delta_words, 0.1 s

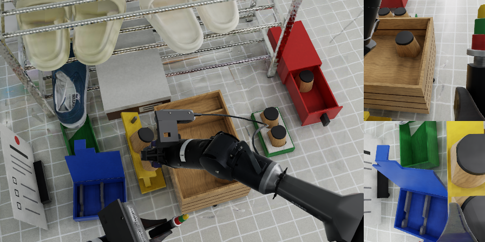R -55 810 322, -57 76 32, 82 51 27, 38. L -38 767 149, 75 51 42, 41 14 -90, 16. Camera 997, 0 90 44, 100 0 0

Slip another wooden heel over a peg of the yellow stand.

R right 1 down 2 near 1 tipaway 0 close 38 L right 0 tipaway 0 close 16
